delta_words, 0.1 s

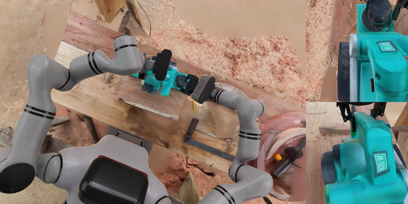R 140 787 18, -53 81 27, 46 1 89, 46. L -27 747 71, 11 99 -3, -28 0 -96, 34. Camera 920, 0 100 -9, 100 0 0

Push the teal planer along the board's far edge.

R right 16 near 2 cw 1 tipright 1 close 46 L right 14 up 1 near 5 tipright 1 close 2
